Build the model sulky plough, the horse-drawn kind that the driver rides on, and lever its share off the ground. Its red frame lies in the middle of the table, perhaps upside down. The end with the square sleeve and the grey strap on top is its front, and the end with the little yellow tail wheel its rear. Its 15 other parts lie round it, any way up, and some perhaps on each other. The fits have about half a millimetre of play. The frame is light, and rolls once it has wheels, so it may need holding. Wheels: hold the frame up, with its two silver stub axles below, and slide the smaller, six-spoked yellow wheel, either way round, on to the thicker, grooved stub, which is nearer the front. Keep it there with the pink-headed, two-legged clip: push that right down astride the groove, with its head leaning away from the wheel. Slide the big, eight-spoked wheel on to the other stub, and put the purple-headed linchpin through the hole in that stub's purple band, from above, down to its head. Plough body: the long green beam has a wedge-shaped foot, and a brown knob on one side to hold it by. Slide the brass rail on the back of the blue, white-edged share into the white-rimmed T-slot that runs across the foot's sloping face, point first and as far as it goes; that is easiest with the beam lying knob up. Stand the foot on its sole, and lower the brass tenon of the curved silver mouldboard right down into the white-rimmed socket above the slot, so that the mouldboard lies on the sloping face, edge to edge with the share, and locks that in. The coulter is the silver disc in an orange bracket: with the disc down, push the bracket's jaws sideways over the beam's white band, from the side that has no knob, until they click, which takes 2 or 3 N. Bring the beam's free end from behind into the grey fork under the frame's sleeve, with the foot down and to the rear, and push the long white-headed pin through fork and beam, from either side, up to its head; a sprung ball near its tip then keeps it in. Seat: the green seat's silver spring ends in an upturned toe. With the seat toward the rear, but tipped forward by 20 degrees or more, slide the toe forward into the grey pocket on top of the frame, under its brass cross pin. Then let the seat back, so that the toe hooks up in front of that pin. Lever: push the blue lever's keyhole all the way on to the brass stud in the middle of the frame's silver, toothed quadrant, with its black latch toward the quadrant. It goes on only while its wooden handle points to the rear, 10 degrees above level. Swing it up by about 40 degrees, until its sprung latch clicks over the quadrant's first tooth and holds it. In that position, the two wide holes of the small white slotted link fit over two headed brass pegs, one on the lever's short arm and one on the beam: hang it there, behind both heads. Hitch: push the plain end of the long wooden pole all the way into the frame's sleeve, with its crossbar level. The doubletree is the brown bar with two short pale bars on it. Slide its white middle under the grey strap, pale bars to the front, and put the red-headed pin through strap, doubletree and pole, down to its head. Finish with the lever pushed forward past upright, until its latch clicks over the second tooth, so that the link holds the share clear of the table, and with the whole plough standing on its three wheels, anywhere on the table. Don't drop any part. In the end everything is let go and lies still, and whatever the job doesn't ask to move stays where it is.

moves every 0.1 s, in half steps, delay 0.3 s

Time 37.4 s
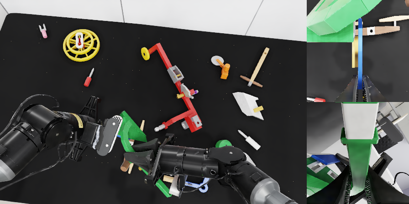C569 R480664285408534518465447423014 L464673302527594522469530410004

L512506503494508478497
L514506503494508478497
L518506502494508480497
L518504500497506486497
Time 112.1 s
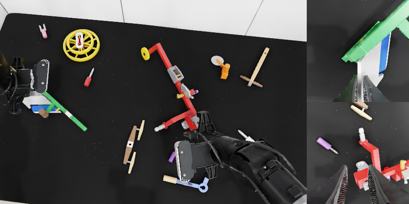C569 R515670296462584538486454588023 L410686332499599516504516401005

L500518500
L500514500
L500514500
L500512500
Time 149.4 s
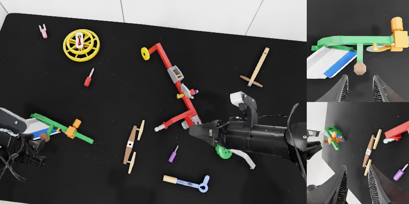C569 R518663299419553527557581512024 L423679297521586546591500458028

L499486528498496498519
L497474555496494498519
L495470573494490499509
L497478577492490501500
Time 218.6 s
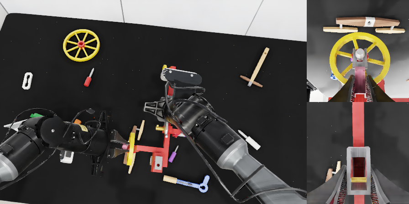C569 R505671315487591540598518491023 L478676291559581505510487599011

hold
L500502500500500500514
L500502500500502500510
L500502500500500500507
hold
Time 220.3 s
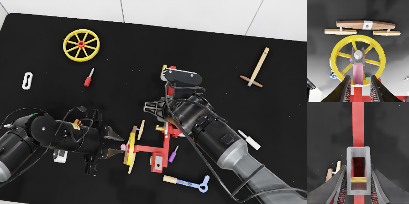C569 R505671315487591540598518491023 L474674292559580506508487599021

L498490498
L498490498
L498492500
L498496500
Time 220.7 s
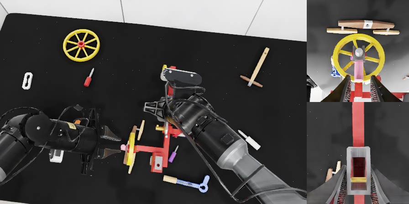C569 R505671315487591540598518491023 L473672291559580506508487599021

hold
hold
hold
R499494488504486496490 L496502520509506505500
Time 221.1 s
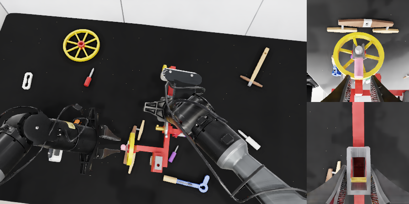C569 R505671315487591540598518491023 L473671291559581505509486599021

R498488474505470489490 L490506541517512510500
R497486464507458485490 L485510558523516514500
R496490456506452481490 L484516562524518516500
R498494454504450482490 L482516564524518516500
R498494454504450482490 L482516564524520518500
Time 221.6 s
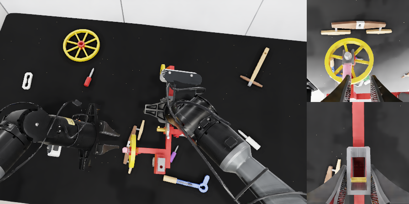C569 R505669314486590541599516499023 L472671295557582508513481597021

R498496454504450482490 L480518566524520518500
R498498452504452482490 L478518568524520518500
R499500450504452482490 L476518569524518518500
R501500450504452482490 L476516571526518518500
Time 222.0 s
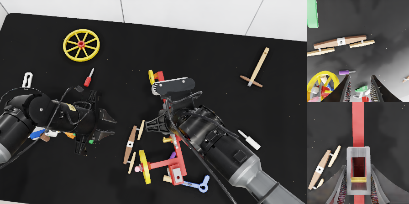C569 R505666308483590541596507526023 L469672304551585512525472593021

R503502449504450482490 L476516571526518518500
R503502449504450480490 L477516572526520520500
R503504449504452480490 L474516571524520520500
R503504449504452482490 L472516571524520520500
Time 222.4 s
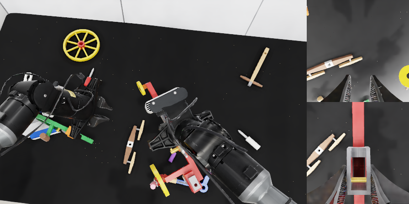C569 R505663302480589540587497550023 L465674314544588517538464585021

R507506449504452482490 L470516569522520520500
R507508449504452480490 L470516569522520520500
R507508449504452480490 L468516569522520522500
R507508449504452480490 L468516569522520522500
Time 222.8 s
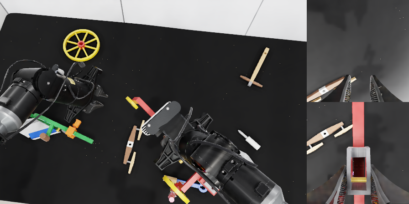C569 R505661295477589540570487570023 L461676325537590523551459576021

R511510449504452482490 L468516569522522522500
R511512449506450481490 L466516569520522522500
R507514451506450481490 L466516567520522522500
R502514456506450481490 L464516566520522522500
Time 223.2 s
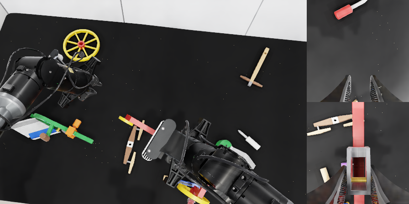C569 R506659289474589538548477585023 L456678335530591528563459566021

R496516458506452481490 L464516566518522524500
R494518460508452481490 L464516566518522524500
R494520460508452481490 L464516564518520524500
R494520462508452481490 L462516564518522524500
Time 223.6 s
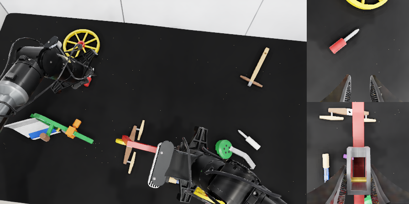C569 R507659283472589537522469592023 L450681344523591533575461554021

R495518464508450483490 L460516564516522525500
R495518464510450483490 L460514562516522525500
R495518464511450485490 L459516560514522525500
R492518463511452485490 L459516560515522527500
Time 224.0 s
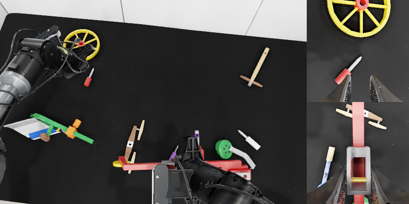C569 R507660278471589534495463593023 L444683353515591538585468542021

R495518464511452485490 L459516560515522527500
R495518464511452485490 L459514558515522527500
R496516474507466487490 L472510541512516519500
R496516476505468489490 L473508537510514517500
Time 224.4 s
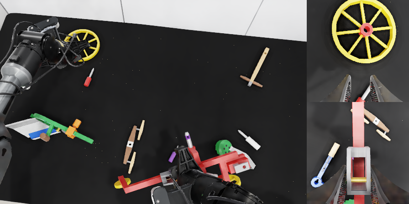C569 R506661273469589533469458585023 L437686362508590542593478530021

R498516476505470489490 L475508536509514515500
R500516476505468489490 L475508538509514515500
R498514480503476492490 L483508530507510511500
R498514482503480494490 L486506525507510509500
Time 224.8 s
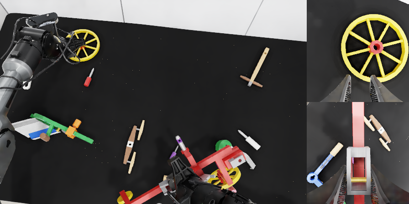C569 R505661270467589532453456576023 L432687367502589545597486522021

R498514482503482494490 L488506523507510509500
R499516484503482494490 L488504523507510509500
R499516484501482494490 L488504523507508509500
R501514486501482494490 L488504523507508509500
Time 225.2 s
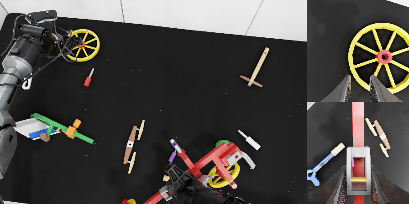C569 R505662268466589530442455568023 L428689371499588547598492516021

R501514486501482494490 L488506523507508509500
R499514486501486494490 L490506521507508507500
R499514488499490494490 L494504517505506506500
R499514490500494496490 L499502514504504502500
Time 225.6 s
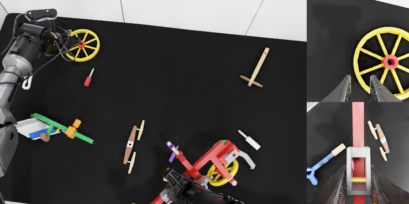C569 R505662266466589530435454561023 L426689373496588548599497512021

R501514492500494496490 L501500512
R501514492498496496490 L501502510
R499512494498496496490 L503502508
R500510496 L503502506
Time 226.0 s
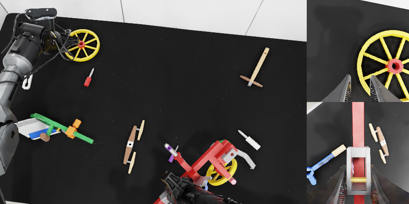C569 R505662265465589529433454559023 L425690375495587549599500510021

R500508496 L503500506
R500508496 L502500504
R500506498
R498504500
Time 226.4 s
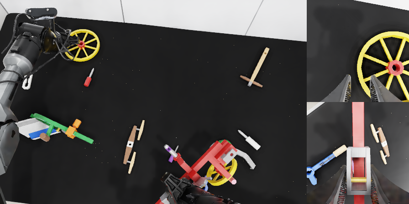C569 R505663265465589529432455558023 L425690375495587549600500510021

hold
hold
hold
hold
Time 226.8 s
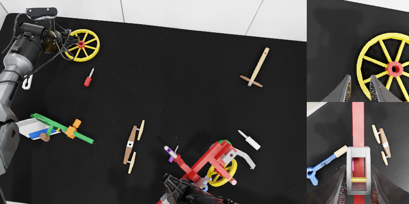C569 R505663264466590528431456557023 L425690376496586550600500509021

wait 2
L499516508
L497530512
L498536516
L497526510
L497520510
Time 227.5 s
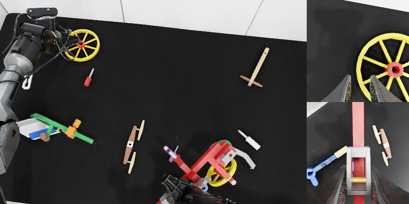C569 R505664264466590528431456557023 L425691376496586550600500509021

L497514512
L497514512
L497512510
L497512510
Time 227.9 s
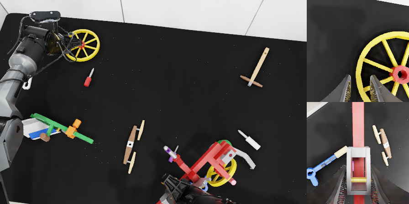C569 R505664264466590528431456557023 L425696378496587550600500509021

L497512510
L497512510
L497508506
L498504504
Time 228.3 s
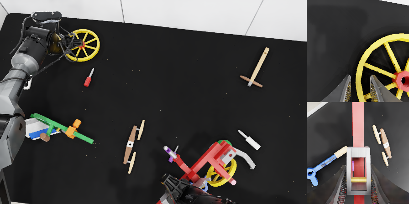C569 R505664264466590528431456557023 L425699380496587550600500509021

hold
hold
hold
hold
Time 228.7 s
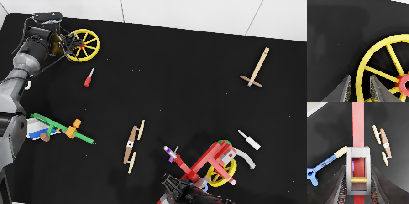C569 R505664264466590528431456557023 L425700380496587550600500509021

L498498502502500502479
L498500500502500502479
L498500500500500502493
L498502498500500500493
L500502496498500500494
hold
